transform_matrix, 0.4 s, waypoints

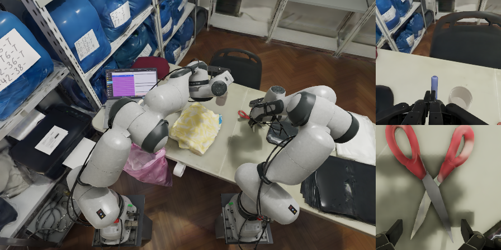R 505 -497 18, 0 0 -100, 30 -95 0, 89. L 667 -202 243, 72 -9 -69, -17 -98 -6, 5. Camera -177 -19 1164, 52 -2 -86, -2 -100 1
right matrix: 0.954 0.301 0.000 0.505 0.301 -0.954 0.005 -0.497 0.002 -0.004 -1.000 0.018; gripper: 0.089
left matrix: 0.671 -0.173 0.721 0.667 -0.160 -0.983 -0.086 -0.202 0.724 -0.058 -0.687 0.243; gripper: 0.005

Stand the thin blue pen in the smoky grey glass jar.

right matrix: 0.953 0.302 -0.002 0.505 0.302 -0.953 -0.001 -0.497 -0.002 0.000 -1.000 0.018
left matrix: 0.494 -0.188 0.849 0.691 -0.141 -0.981 -0.135 -0.259 0.858 -0.053 -0.511 0.251; gripper: 0.000
